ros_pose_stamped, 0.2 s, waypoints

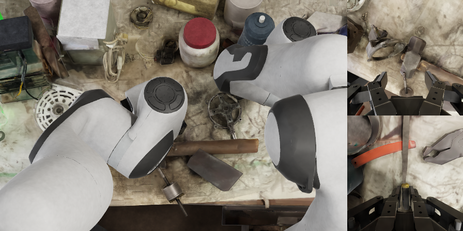R 425 -177 26, -4 13 -99, -94 -33 -1, 14. L 245 55 120, -3 9 -100, 53 -84 -9, 64. Camera -23 -10 1244, 29 2 -96, 7 -100 0
right_pose: {position: {x: 0.4250, y: -0.1768, z: 0.0261}, orientation: {x: -0.815, y: 0.576, z: 0.052, w: 0.043}}
right_gripper: {position: 0.0141}
left_pose: {position: {x: 0.2445, y: 0.0546, z: 0.1200}, orientation: {x: -0.960, y: -0.277, z: 0.001, w: 0.047}}
left_gripper: {position: 0.0639}

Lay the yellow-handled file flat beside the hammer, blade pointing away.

right_pose: {position: {x: 0.4296, y: -0.1879, z: 0.0372}, orientation: {x: -0.813, y: 0.579, z: 0.055, w: 0.038}}
right_gripper: {position: 0.0002}
left_pose: {position: {x: 0.2822, y: 0.1271, z: 0.1547}, orientation: {x: -0.967, y: -0.250, z: -0.003, w: 0.044}}
left_gripper: {position: 0.0638}
